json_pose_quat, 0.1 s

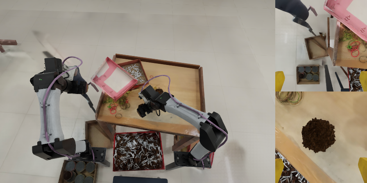R 270 -32 110, 27 24 -93, 64 -77 -1, 94. L 276 358 296, 45 -1 -89, -1 -100 1, 94. Camera -121 27 957, 51 1 -86, 5 -100 2
{"right": {"position": [0.270, -0.032, 0.110], "rotation": [0.069, -0.924, -0.334, -0.173], "gripper": 0.094}, "left": {"position": [0.276, 0.358, 0.296], "rotation": [0.005, 0.973, -0.002, 0.231], "gripper": 0.094}}

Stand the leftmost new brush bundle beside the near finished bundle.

{"right": {"position": [0.270, -0.027, 0.096], "rotation": [0.062, -0.926, -0.333, -0.168]}}
